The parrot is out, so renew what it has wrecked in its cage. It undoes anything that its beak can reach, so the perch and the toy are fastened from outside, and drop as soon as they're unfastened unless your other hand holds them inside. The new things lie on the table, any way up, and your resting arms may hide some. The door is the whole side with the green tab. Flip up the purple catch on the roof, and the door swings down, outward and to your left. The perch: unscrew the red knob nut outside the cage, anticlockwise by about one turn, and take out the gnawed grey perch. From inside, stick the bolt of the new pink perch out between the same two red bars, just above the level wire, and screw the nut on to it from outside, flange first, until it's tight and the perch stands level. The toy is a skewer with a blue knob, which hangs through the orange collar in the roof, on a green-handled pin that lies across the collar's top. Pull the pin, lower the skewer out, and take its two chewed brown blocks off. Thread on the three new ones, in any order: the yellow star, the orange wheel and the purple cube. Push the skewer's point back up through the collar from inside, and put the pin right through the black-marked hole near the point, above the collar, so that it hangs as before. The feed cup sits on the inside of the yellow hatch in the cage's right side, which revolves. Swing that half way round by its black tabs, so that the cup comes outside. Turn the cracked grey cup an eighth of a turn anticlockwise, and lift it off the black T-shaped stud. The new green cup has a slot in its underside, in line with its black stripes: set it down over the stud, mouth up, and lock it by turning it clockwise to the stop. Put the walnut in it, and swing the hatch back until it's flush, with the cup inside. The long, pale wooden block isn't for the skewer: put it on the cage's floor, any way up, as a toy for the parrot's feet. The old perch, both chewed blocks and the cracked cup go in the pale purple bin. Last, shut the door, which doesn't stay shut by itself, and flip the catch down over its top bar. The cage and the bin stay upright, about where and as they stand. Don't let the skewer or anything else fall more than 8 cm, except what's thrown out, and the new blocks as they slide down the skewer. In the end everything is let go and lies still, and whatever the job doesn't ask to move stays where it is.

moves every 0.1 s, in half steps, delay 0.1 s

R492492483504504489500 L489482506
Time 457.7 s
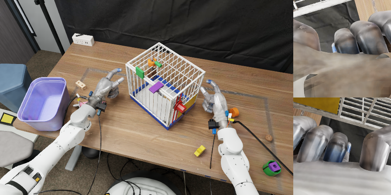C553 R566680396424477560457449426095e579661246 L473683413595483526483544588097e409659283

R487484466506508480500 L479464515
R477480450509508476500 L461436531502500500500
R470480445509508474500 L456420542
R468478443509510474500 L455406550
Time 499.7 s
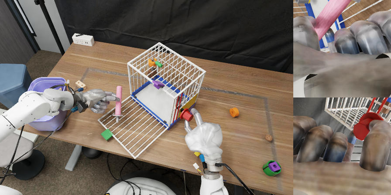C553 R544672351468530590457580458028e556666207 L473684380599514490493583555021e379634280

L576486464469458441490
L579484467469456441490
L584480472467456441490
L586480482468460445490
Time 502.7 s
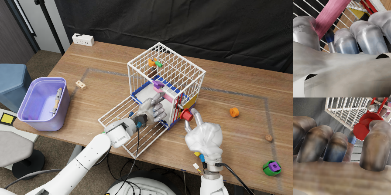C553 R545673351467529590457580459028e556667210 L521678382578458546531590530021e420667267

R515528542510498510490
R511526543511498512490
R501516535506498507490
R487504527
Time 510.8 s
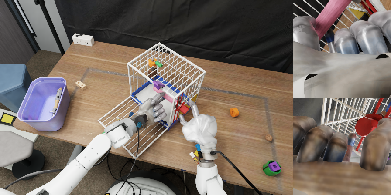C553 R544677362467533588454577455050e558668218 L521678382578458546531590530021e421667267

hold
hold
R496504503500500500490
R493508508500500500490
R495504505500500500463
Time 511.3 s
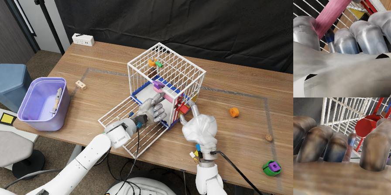C553 R543678363466533588455577454042e558669219 L521678382578458546531590530021e421667267

R498500502500500500467
R500500502500500500482
R500500500500500500482
R500500500500500500482
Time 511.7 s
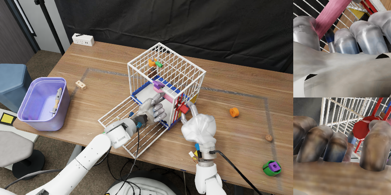C553 R543678363466533588455577454027e557669219 L521678382578458546531590530021e421667267

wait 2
R500500500490500510490
R500500500482500520490
R500500498464500534490
R502500498453502547490
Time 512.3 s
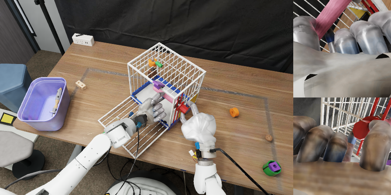C553 R542679364460540583444561444027e554668215 L520678383578458547530590530021e420667267

R503496495444502555490 L504498497
R503496495441502559490 L504498497
R503496495439502560490 L504498497
R505498495437502560490 L504498497
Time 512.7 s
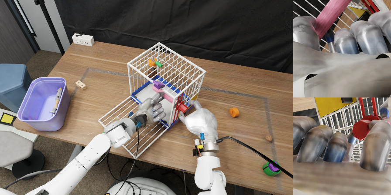C553 R542678364440550563430505429027e545668213 L520678383578458547530590530021e420667267

R507500496437502560490e453512569 L504498497
R508502498437504562490e478514601
R508502500443504559490
R507502503446502554490
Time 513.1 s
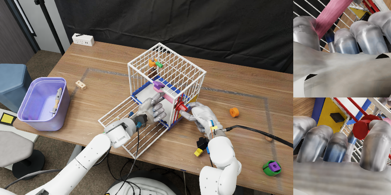C553 R541678363420542542441446440027e540670227 L521677382578458546531590530021e420667267

R509502502459502539490
R507504505473502526490
R507506505486502511520
R507506505495502503520e518498508
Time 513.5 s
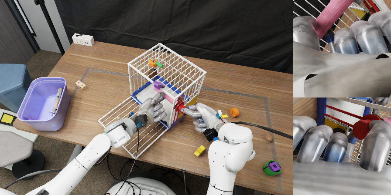C553 R541678363412532534455424454029e546670242 L521677382578458546531590530021e420667267

R506506501498502500515
hold
hold
hold
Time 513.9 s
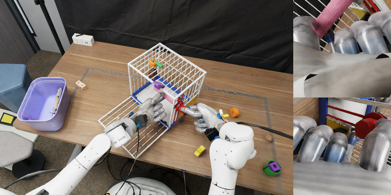C553 R542678363412533534454423455043e546670241 L521677382578458546531590530021e420667267

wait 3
R504500497507500492508
R509500492513500485508
R506502489531500471505
R504504491544500456500
R499512486552500446500
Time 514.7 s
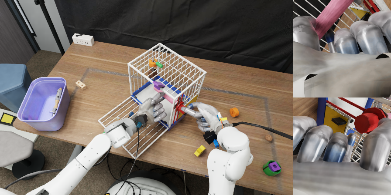C553 R545677364421542544439447441051e543670229 L521677382578458546531590530021e420667267

R493516487559498439500
R488522484562498434500
R488528484559498432500
R487528488560496434500
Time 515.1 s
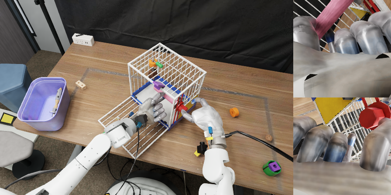C553 R545675363445549567428513432051e544668212 L521677382578458546531590530021e421667267

R491526494560496434500
R493524497551496442500
R496518501547496451500
R499510504534498466500
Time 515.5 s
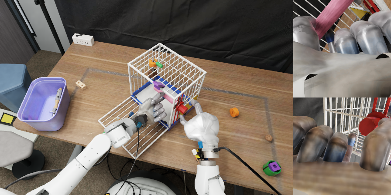C553 R544677361463537585447567448051e553668213 L521677382578458546531590530021e421667267

R499512506520500477500
R499504504510500490500
R501504504
hold
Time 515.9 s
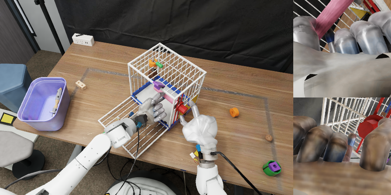C553 R544678362467533588454576455051e556669218 L521677382578458546531590530021e421667267

hold
hold
R491502506500500500490
R482502510500502500490
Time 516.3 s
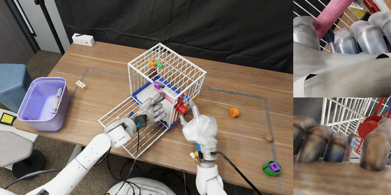C553 R544678363467533588454576454048e556669219 L521677382578458546531590530021e421667267

R485500507500502500462
R495500503500500500466
R500502502500500500483
R500502502500500500483
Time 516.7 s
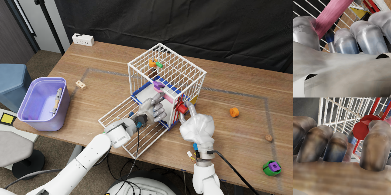C553 R542678363467532589454577455027e555669219 L521677382578458546531590530021e421667267

R500502500500500500483
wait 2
R500502500489500508490
R500502500479500519490
R500500498465500536490
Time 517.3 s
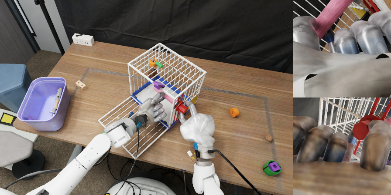C553 R542678364465536586449570450027e553669217 L521678382578458546530590530021e421667267

R499500496451500549490
R499502494444500555490
R501502494441502559490
R501502494437502560490e427498503
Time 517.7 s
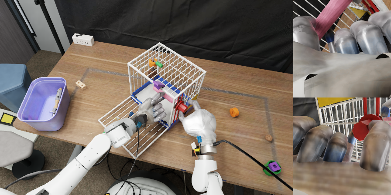C553 R541678364447548570430521432027e544668212 L521678382578458546530590530021e421667267

R501502496437500560490
R501502496437500562490
R500500498438502564490
R500500500441502561490
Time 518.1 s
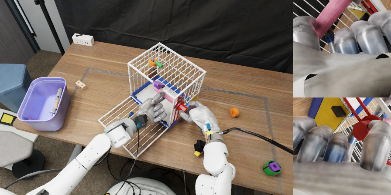C553 R541678364425546547435459436027e536669223 L521678382578458546531590530021e421667267

R500500500446502556490e557508615
R500500502461500541490e571502585
R503502504475500526490
R503504504486500513490
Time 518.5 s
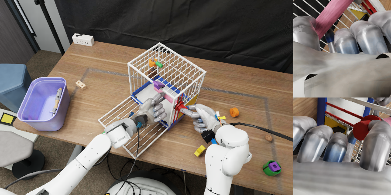C553 R541678363413533536453425453027e542670240 L521677382578458546531590530021e421667267

R503504504
R502504502
R502504500
R502504500
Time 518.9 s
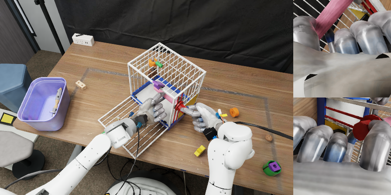C553 R541678364412532535455423455027e545670243 L521677382578458546531590530021e421667267

R502504500
R502504500
R502504500
R502504500
R502504500
R502504500
R502504500
R502504500
R502504500500502498521
R502504500500502498521
R502504498500500500515
R498496498
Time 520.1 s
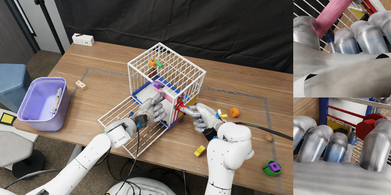C553 R541679364412533535454423455043e544670243 L521677382578458546531590530021e421667267

hold
hold
hold
R503498495507500492508
R507498492514500487508
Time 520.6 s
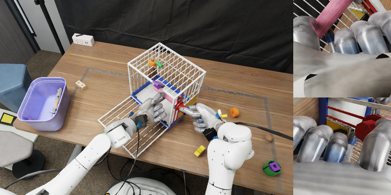C553 R542678363413534536452425454047e543670239 L521677382578458546531590530021e421667267

R506502491529500472500
R507504492542500457500
R500510488554500444500e482492365
R494512489562498436500e507484368
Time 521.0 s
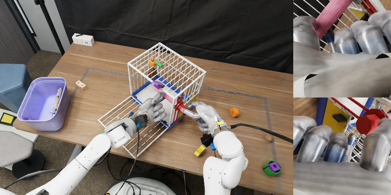C553 R544676364426545549434461436050e540670225 L521677382578458546531590530021e421667267

R488520484562498434500
R489526486560498434500
R487524488560496434500
R490522492560496434500
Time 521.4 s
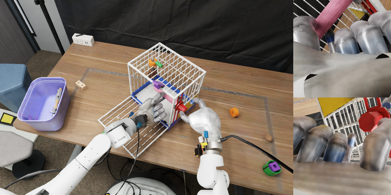C553 R544676363451548573431529434050e546668210 L521677382578458546531590530021e421667267

R493520497553498442500
R496514503547498451500
R497508505534498466500
R501508504522498477500
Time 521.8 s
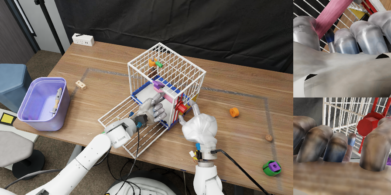C553 R543678362465535587450572451050e554668215 L521677382578458546531590530021e421667267

R501504504512500489500
R503502504
hold
hold
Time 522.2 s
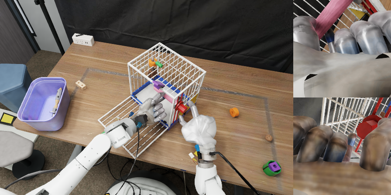C553 R543678362467532589454577455050e556669219 L521677382578458546531590530021e421667267

hold
R493498508500500500490
R487500515500500500490
R488500511500500500463
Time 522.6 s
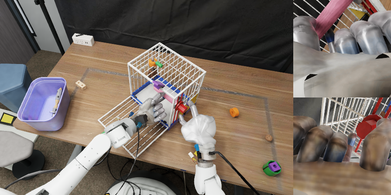C553 R542678364467532589454577455042e555669219 L521677382578458546531590530021e421667267

R495502505500500500467
R500502500498500500482
R500502500498500500482
R500502500500500500482
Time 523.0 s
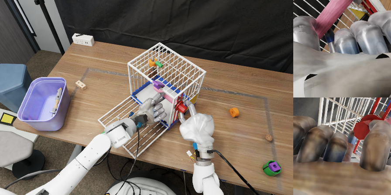C553 R541678364467532589454577455028e555669220 L521677382578458546531590530021e421667267

hold
hold
R500502500491500508490
R500502500483500516490
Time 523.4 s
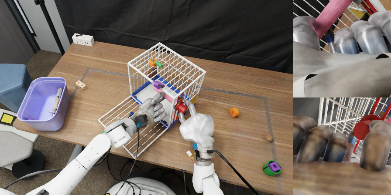C553 R541678364466533588452575454028e554669219 L521678382578458546531590530021e421667267

R498502498473500526490
R498502498466500534490
R499500496464500534490
R499500496464500534490
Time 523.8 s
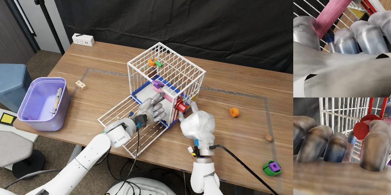C553 R541678365457543579438550439028e550668214 L521678382578458547530590530021e421667267

R501502496473500526490
R501502496481502518490
R501502496490502510490
R501502496
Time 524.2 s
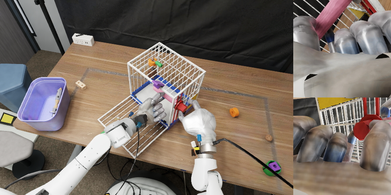C553 R541678364451548573432531434028e545668211 L521678382578458546530590530021e421667267

hold
R500504498
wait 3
R502502500489500508490
R500502500481500518490
R500502498470500531490
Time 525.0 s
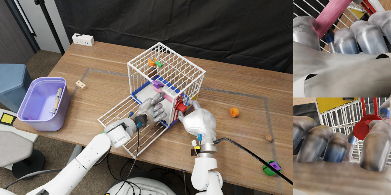C553 R541678364447549570430522432028e542668211 L521678382578458546531590530021e421667267

R500502500460500541490
R502502500466500534490
R502502500474500524490
R502502500486500513490
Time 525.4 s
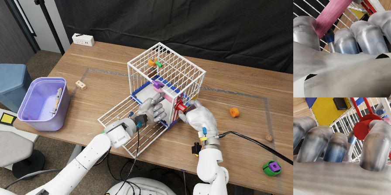C553 R541678364435550558429489430028e537668213 L521678382578458546531590530021e421667267

R502502502495500505490
R502504502
hold
hold
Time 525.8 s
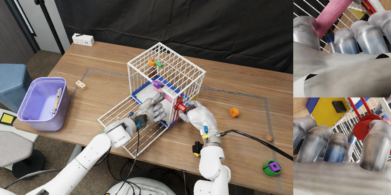C553 R541678364434549557429486431028e536668215 L521678382578458546531590530021e421667267

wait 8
R502504500489500508490
R502502500479500519490
R502502502468502531490
R502502502460502541490
R502502502467500536490e522508565
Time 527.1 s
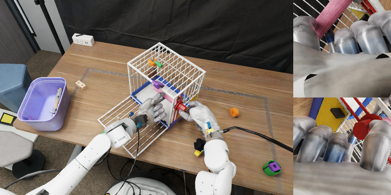C553 R541678364424545547435458437028e536669222 L521678382578458546531590530021e421667267

R502500502475500526490e533506552
R505500503488500511490
R503500504
R503500504
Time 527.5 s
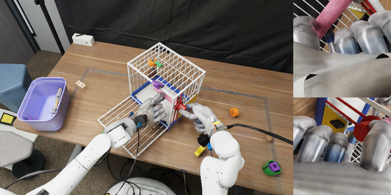C553 R540678364419541542441444442028e538670230 L521678382578458546531590530021e421667267

R505500503
R505500503
R503500504
R503500504
R503500504
R503500504
R503500504
R503500504
R503500504
R503500504
R505500503500502500524 L500500500500498498529
R503500504500502500524 L500500500500498498529
R503500504500502500517 L500500500500500500523
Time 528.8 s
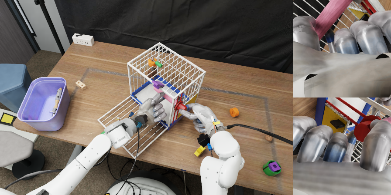C553 R541679364420542542441443443045e538670230 L521677382577458547531590530042e421667267

R498492502 L502502498500500500505
R500494502
R500496500
R500496500
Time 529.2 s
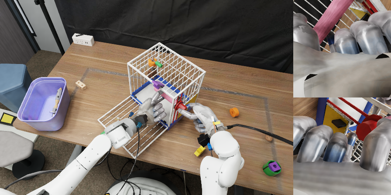C553 R541679364420541543441444443047e538670230 L521678382577458547531590530045e421667267

hold
hold
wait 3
R516492490500500500507 L481510490500500500505
R535482481500500500507 L463520479500500500505
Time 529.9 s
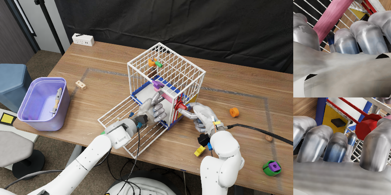C553 R541678363419541542441444442051e540670230 L521678381577457547532590531048e419667265

R548462484502500491508 L448528478504500507505
R545448491503500483505 L445528481507498515500
R526418515508500470500 L449514500519498533500
R505396534512498461500 L456502515530498547500
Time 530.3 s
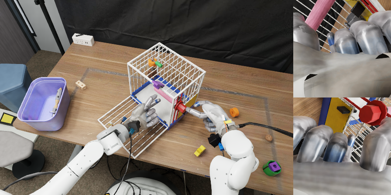C553 R551669362426550544433452443057e546670233 L511683378582464545520591537052e413666263

R476404542513494465494 L466490525535498552500
R468428541510494471494 L475486528535498552500
R460452541505494476494 L480484531535500552500
R460464545504494479500 L481482535533500552500
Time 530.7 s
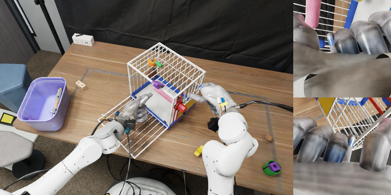C553 R548653370438563547426472439051e553669245 L504681384591486540486579559052e407663268

R455474548500492480500 L481482537536498554505
R455480548500494480500e518480566 L483480538536498556505
R449482551498494482494 L487486535533498552500
R447486552498494480494 L489484535530500547500
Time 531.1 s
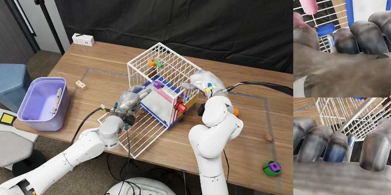C553 R540648379446571545424483437046e555665258 L501678391590512541459551576056e405660276

R439488562496492478495 L492492532525500542500
R431490570493492475500 L492494532524498538500e512496526
R424488575486494472500 L498496531521498534500e518502519
R420488576482494471500 L501500526516498529500
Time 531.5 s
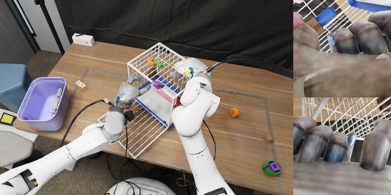C553 R529647392457582539424492435041e551657274 L499677397584529546447523582056e406658282

R431490561483496477500 L507502525514498526500
R450496545484498481500e449446560 L508502527513498524500
R474502524490498490500e465474526 L514506528512500520500
R491504508 L517510531512500520500e536506515
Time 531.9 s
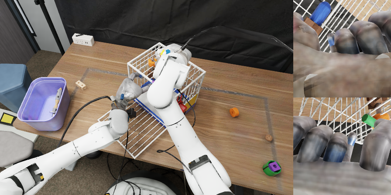C553 R517645401467590530425495433041e544648287 L501678402578539550444506583056e409658286

R506504501 L510506520506498511500e527508504
R502504500 L504504507
R502504500 L497498505
R502504500 L497498505
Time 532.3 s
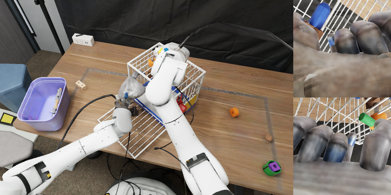C553 R518645402467590530425495434041e543647288 L502679404576541551444501583056e413659288

L497498505
L496498503
hold
hold
